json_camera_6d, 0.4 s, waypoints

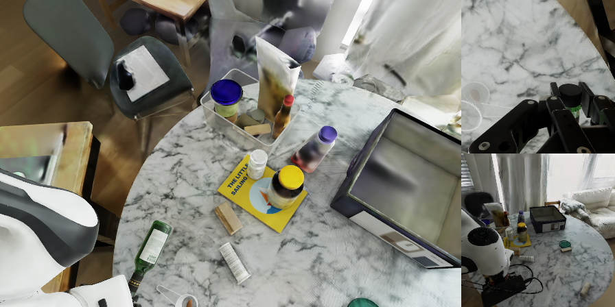R -216 305 522, 5 37 93, -92 -34 18, 26. Camera 661, 0 -45 -89
{"arm": {"position": [-0.216, 0.305, 0.522], "rotation": [-0.379, 0.866, -0.327, -0.924, -0.335, 0.184], "gripper": 0.026}}

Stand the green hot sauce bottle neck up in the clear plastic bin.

{"arm": {"position": [-0.234, 0.282, 0.499], "rotation": [-0.395, 0.860, -0.324, -0.918, -0.355, 0.177], "gripper": 0.000}}
